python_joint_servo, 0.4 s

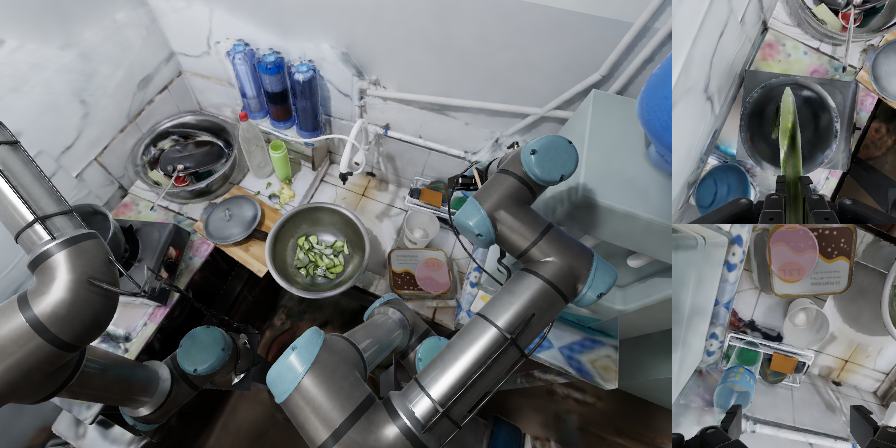R joints 45 -127 110 -94 -71 -41, 370 -350 426, 47 -1 -88, 1 100 0, 88. L joints 136 -84 60 -66 -89 -139, 255 740 495, 0 1 -100, 7 -100 -1, 14. Camera -114 -50 1077, 49 3 -87, 6 -100 -1
right.servo_j([0.786, -2.211, 1.917, -1.640, -1.237, -0.712])
right.gripper.move(0.088)
left.servo_j([2.368, -1.472, 1.039, -1.145, -1.562, -2.422])
left.gripper.move(0.014)

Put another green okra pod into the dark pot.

left.servo_j([2.359, -1.487, 1.461, -1.555, -1.562, -2.430])
